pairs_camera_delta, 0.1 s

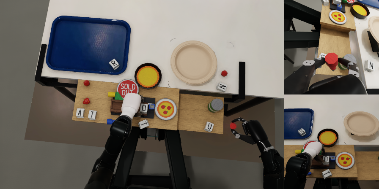R 398 138 1109, -69 -9 72, 7 -100 -5, 25, tips 0 101 182, 1 141 180, -8 100 123, -30 101 120, -51 110 120. L -1 63 1192, 45 23 86, 9 -97 21, 45, tips 12 103 185, 12 161 185, 14 106 127, 37 110 123, 59 116 121. Camera 1233, 0 -22 -98

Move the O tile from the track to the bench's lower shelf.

R: position x=+0 y=+0 z=+0 rotation rx=-0.1 ry=-0.1 rz=+0.0 grip=-15 thumb thumb_x=+0 thumb_y=+0 thumb_z=+0 | L: position x=+9 y=+0 z=-4 rotation rx=-0.9 ry=+2.9 rz=-0.6 grip=+7 thumb thumb_x=+0 thumb_y=+1 thumb_z=+0
